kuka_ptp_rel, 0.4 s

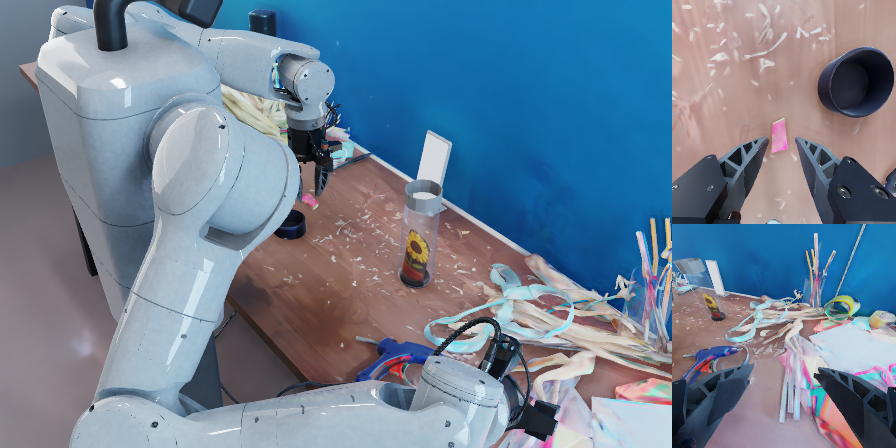R joints -131 -76 150 -122 9 29 71, 250 -410 122, 74 30 -60, 35 -94 -2, 79. L joints 22 -31 -3 -95 5 30 -73, 399 262 24, -1 -1 -100, -99 11 1, 34. Camera -293 -807 827, 48 67 -57, 81 -58 0

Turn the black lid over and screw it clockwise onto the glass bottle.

L: PTP_REL {A1 3.18, A2 11.24, A3 -5.78, A4 -8.76, A5 -12.73, A6 0.78, A7 6.83}
L: GRIP(50.6)
